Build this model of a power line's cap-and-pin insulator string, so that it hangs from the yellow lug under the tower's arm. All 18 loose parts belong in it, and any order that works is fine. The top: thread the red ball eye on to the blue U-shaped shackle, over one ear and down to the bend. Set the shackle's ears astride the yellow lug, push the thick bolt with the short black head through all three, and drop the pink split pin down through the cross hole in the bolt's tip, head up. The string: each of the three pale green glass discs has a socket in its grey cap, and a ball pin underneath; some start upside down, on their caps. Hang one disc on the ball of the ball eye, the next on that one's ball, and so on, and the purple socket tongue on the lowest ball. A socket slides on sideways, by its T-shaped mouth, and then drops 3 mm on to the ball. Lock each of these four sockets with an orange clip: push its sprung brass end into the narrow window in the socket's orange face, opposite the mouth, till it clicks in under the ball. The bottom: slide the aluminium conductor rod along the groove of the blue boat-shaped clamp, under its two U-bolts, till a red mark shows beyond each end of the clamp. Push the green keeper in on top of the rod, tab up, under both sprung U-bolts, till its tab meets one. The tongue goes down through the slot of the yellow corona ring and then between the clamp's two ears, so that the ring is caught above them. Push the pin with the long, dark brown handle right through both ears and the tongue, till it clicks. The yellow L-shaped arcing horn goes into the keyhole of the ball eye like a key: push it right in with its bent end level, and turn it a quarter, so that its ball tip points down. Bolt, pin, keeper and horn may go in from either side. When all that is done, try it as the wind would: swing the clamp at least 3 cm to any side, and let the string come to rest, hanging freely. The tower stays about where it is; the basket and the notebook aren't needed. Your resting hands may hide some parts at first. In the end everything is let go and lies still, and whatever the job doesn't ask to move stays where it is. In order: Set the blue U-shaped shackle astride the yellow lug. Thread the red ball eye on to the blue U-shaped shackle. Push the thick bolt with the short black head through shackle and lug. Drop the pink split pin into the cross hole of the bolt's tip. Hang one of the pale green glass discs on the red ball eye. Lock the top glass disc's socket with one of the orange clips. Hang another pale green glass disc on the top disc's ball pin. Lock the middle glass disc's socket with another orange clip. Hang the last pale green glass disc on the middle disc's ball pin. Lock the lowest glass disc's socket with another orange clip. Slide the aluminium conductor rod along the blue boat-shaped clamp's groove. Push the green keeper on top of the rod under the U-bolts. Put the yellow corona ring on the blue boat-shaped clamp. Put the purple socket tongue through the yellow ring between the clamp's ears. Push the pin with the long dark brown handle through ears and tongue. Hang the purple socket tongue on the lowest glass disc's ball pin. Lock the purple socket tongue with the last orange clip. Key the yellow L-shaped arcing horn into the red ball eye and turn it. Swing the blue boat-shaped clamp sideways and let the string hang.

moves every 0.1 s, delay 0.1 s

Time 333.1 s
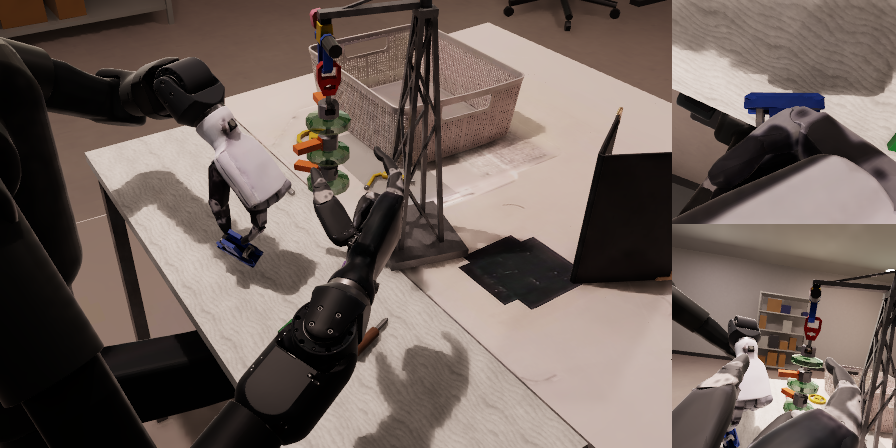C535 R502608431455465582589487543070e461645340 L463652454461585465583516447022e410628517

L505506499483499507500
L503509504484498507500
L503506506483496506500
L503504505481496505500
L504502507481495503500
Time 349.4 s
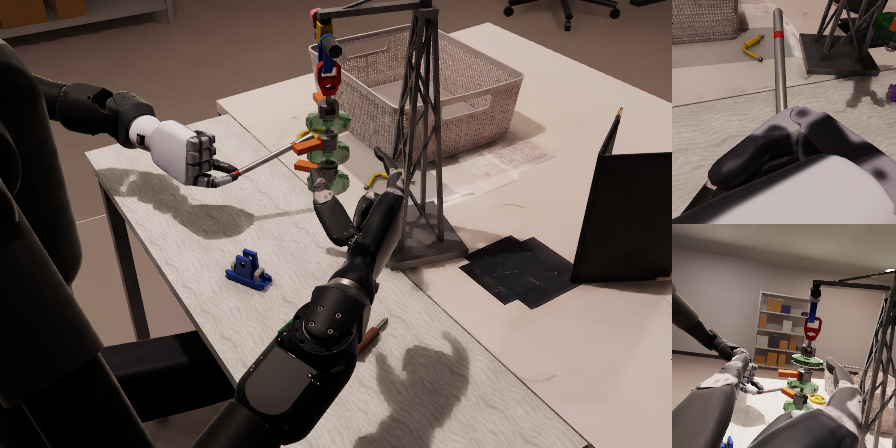C535 R502608431455465582589487543071e461645340 L457651493584554511518491402008e356626527

L478515482505518506497
L478515483505518507497
L476515485505518507497
L475515487505517507497
L473514489505517508497
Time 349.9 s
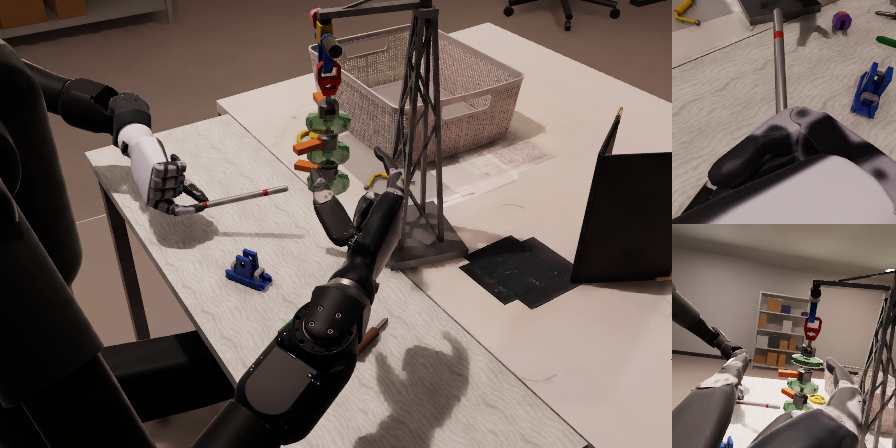C535 R502608431455465582589487543071e461645340 L445659483577563489488498401008e357622530

L471514491504518509497
L471511495504517509497e511480511
L474509499504514508497e511477512
L481505501503511505497
L486502502503509504497
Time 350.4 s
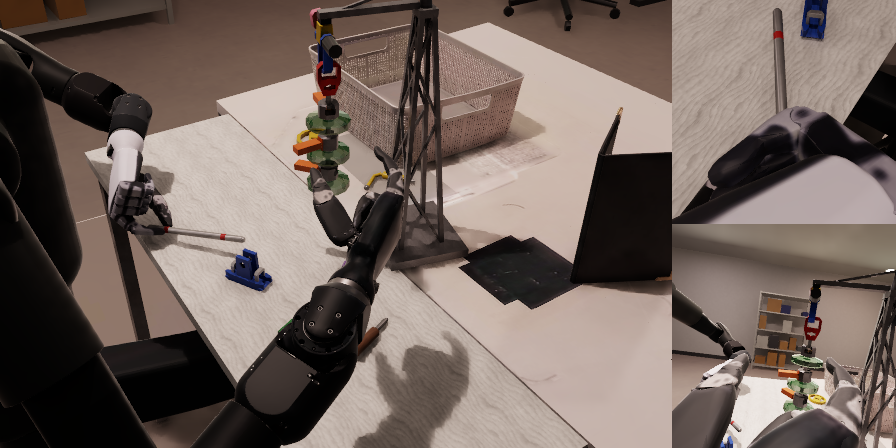C535 R502608431455465582589487543071e461645340 L430666478561575474461499408008e360616533

L487502501502508504497
L489501501502508503497
L492501502502507503497
L496499502502505502497
L502498500
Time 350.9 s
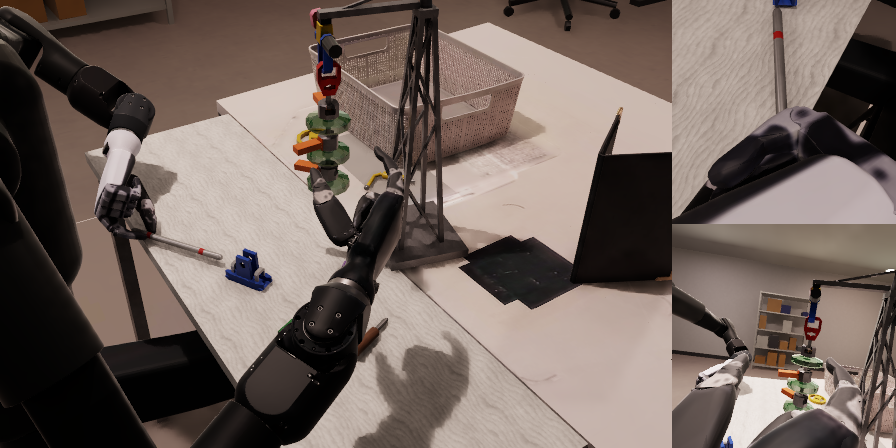C535 R502608431455465582589487543071e461645340 L423668478551580469450498413008e366609536

L506497497
L507498495e514492503
L508499495e516491503
L507498496
L506497498
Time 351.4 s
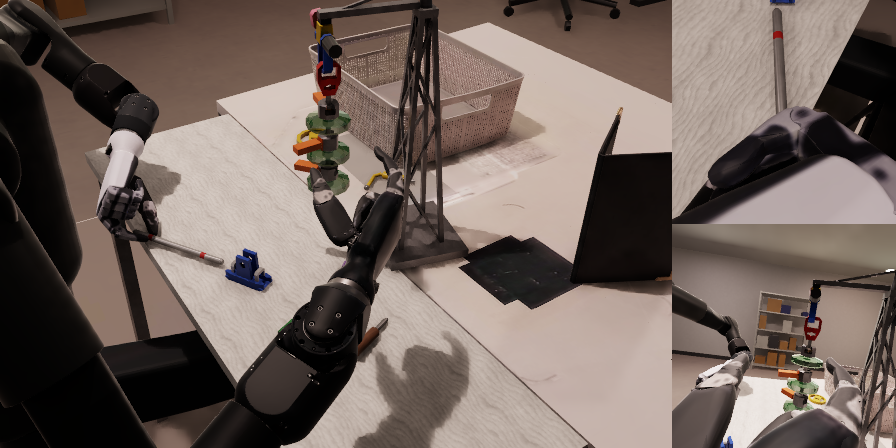C535 R502608431455465582589487543071e461645340 L425668477551581469450498413008e370607537

L503498499
L502498499
L502498499
L502498499
L501498499
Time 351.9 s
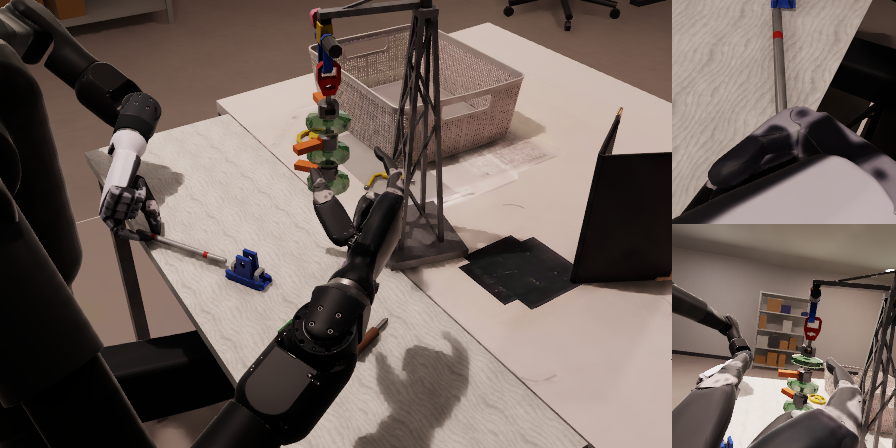C535 R502608431455465582589487543071e461645340 L426668477551580469450499414008e371606538

hold
hold
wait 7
L501501500500501499497
L502501499500502499497
L503502499501503499497
